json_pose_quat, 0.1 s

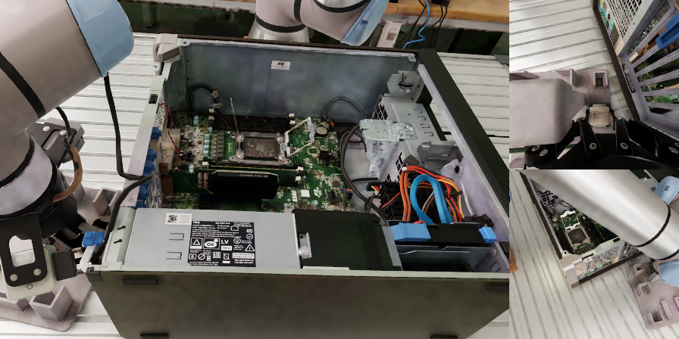R 538 -296 23, -16 6 -99, 27 96 2, 44. Camera 810 -105 492, -67 7 -73, 2 100 8
{"arm": {"position": [0.538, -0.296, 0.023], "rotation": [0.081, -0.133, -0.988, -0.019], "gripper": 0.044}}

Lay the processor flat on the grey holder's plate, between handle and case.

{"arm": {"position": [0.537, -0.295, 0.020], "rotation": [0.082, -0.133, -0.988, -0.019], "gripper": 0.034}}
